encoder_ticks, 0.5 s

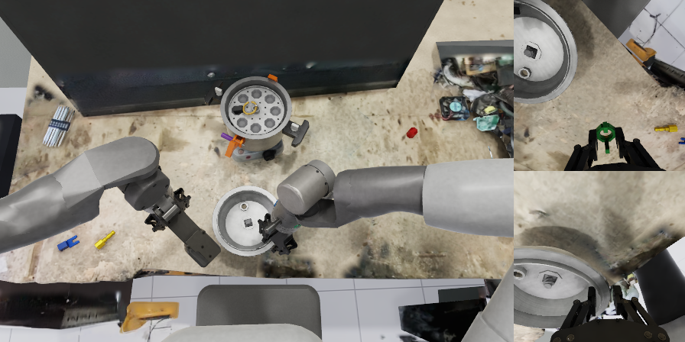R joints 121 24 -128 -115 -128 -17 -48, 267 -29 69, -18 18 -97, -74 -68 1, 21. L joints -143 41 136 -122 -37 14 -68, 308 162 144, 0 0 -100, -71 70 0, 23. Camera 146 0 849, 34 0 -94, 0 -100 0
3427,2321,588,744,593,1858,1498,21,422,2509,3591,660,1631,2208,1276,23

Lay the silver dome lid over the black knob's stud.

3477,2351,604,747,607,1870,1436,21,422,2509,3591,660,1631,2208,1276,0
